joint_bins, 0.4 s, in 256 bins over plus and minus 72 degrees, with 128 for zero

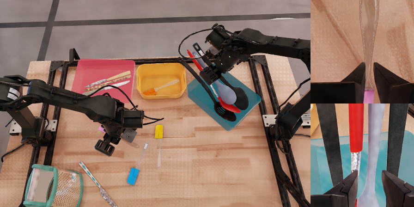R joints -44 93 63 -48 2 8, 231 -230 103, 17 14 -97, 60 -80 -1, 25. L joints -1 103 64 -53 0 26, -5 159 54, 0 2 -100, -89 46 1, 8. Camera -291 3 902, 45 1 -90, -2 -100 -2

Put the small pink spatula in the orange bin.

158 137 148 109 130 177 82 153 101 128 110 130 148 3
